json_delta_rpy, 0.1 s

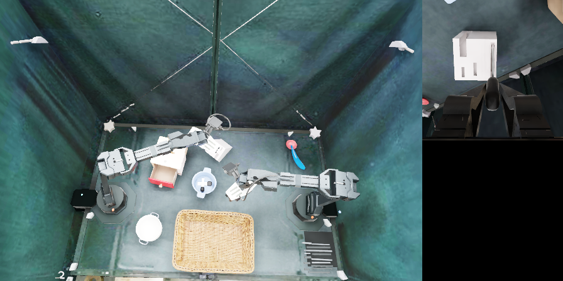R 15 -121 141, -10 13 -99, -60 78 17, 28. L 258 16 162, 36 -28 -89, 60 80 -1, 17. Camera -281 14 1317, 43 -1 -90, 4 -100 2

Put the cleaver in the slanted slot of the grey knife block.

{"left": {"position": {"x": -0.7, "y": 0.7, "z": -4.3}, "rotation": {"roll": -1.3, "pitch": -1.7, "yaw": 0.1}, "grip": 0.00}}
